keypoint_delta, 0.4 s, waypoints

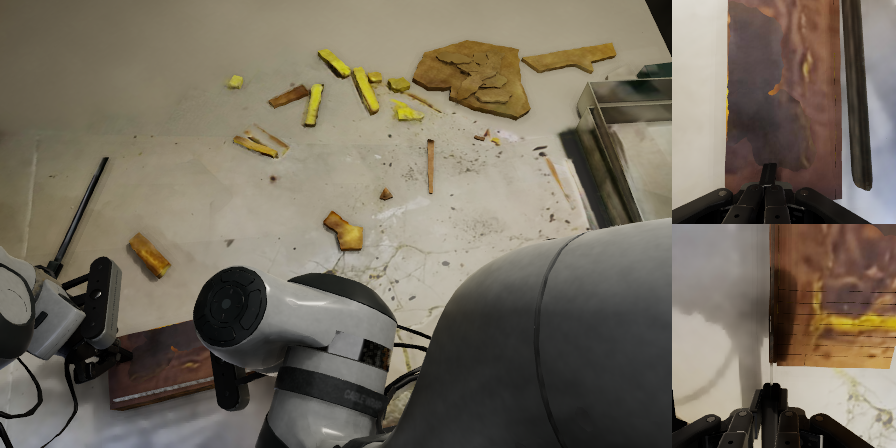R -44 704 110, 12 99 4, -27 0 96, 17. L -338 713 111, 25 95 -17, 22 -22 -95, 0. Camera 772, 0 90 43, 100 0 0

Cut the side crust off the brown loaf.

R499506499494499516503499483 L498510500501499494501500494
